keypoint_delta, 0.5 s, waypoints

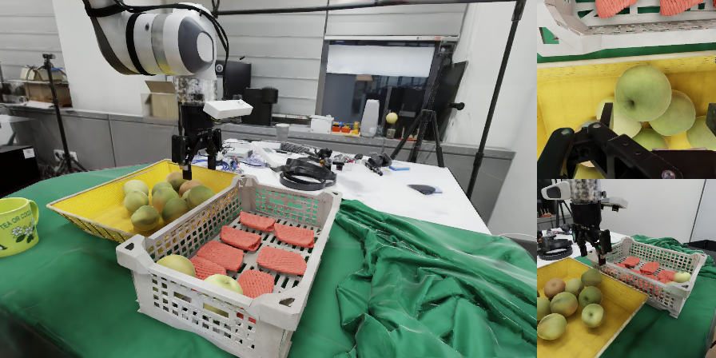R -153 213 600, 2 100 0, -43 1 -90, 86. Camera 357, 2 34 94, 100 -5 0

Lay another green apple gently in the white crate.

R499505512493500506499498494
